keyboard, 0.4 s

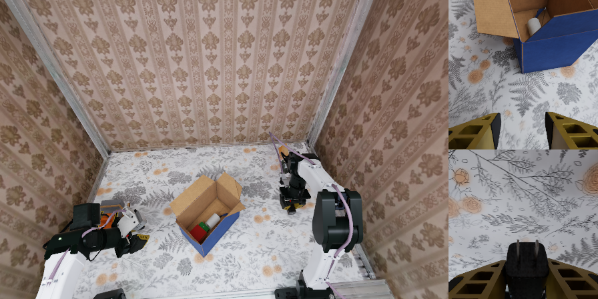R 261 791 407, 0 99 -17, 99 2 12, 30. L -280 706 271, 58 70 41, 58 0 -81, 40. Camera 896, -1 74 67, 100 1 0

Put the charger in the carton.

R> a29 r34 s8 i3 q17 x6
